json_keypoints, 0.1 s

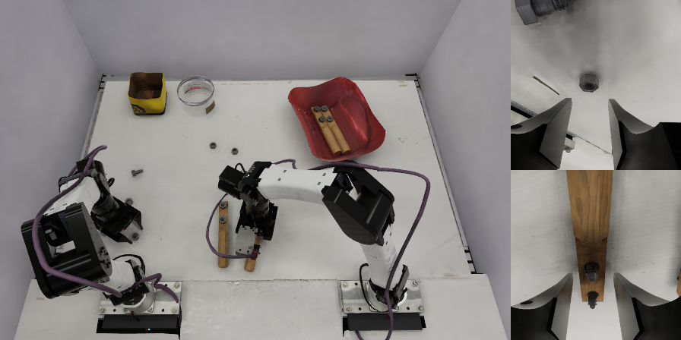R 213 1 25, -14 1 -99, 21 98 -2, 45. L 166 352 39, -1 0 -100, 86 -51 -1, 42. Camera -164 18 978, 49 0 -87, -1 -100 0
{"right": {"points": [230.1, -0.5, 144.1, 206.2, -30.6, 25.9, 220.1, 32.7, 24.8]}, "left": {"points": [167.4, 351.3, 158.5, 193.2, 335.6, 38.3, 139.6, 367.6, 38.8]}}

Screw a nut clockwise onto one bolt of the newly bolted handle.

{"right": {"points": [229.7, -0.8, 144.2, 206.4, -31.5, 25.6, 221.0, 34.8, 25.1]}, "left": {"points": [167.4, 351.3, 158.5, 193.5, 335.4, 38.3, 139.3, 367.7, 38.8]}}
